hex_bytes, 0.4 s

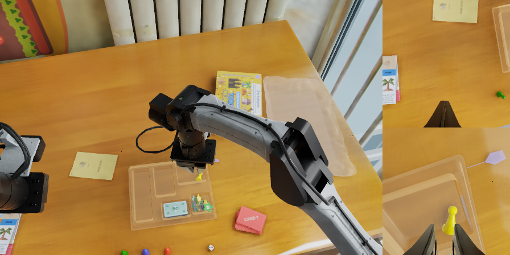R 13 795 412, 9 99 -7, 98 -10 -15, 17. L -294 614 264, 1 93 36, 100 0 -3, 0. Camera 835, 0 83 56, 100 0 0

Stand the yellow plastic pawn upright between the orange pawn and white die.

7FD82186779F7F07FCD58800800800800800800FFF
